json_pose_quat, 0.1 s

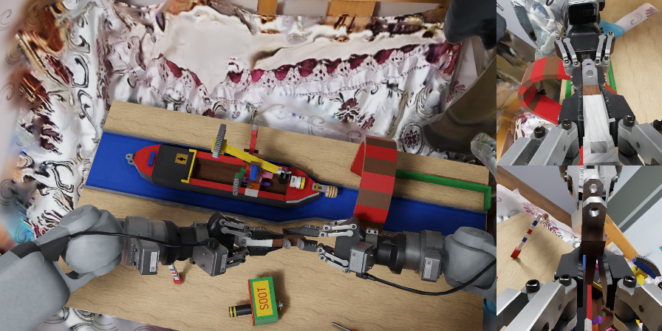R 399 -3 334, 17 98 -8, 80 -9 60, 16. L 378 19 365, 14 -93 -34, -80 10 -59, 14. Camera 106 59 1290, 40 1 -92, 3 -100 0
{"right": {"position": [0.399, -0.003, 0.334], "rotation": [0.251, -0.386, -0.627, -0.629], "gripper": 0.016}, "left": {"position": [0.378, 0.019, 0.365], "rotation": [0.208, 0.405, -0.712, 0.535], "gripper": 0.014}}

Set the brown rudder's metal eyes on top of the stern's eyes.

{"right": {"position": [0.399, -0.007, 0.335], "gripper": 0.017}, "left": {"position": [0.378, 0.019, 0.366], "gripper": 0.000}}
